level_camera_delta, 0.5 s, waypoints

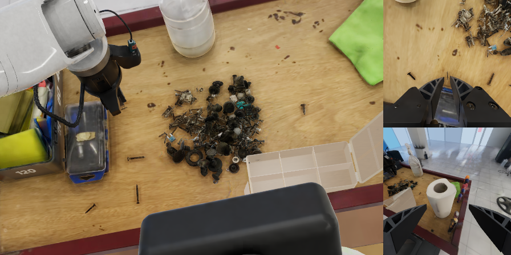R 354 637 317, -41 58 71, 86 -2 51, 89. L -281 835 437, 0 100 0, 39 0 -92, 22. Camera 869, -15 90 40, 99 16 0

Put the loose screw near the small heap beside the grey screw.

L502522499500500500501
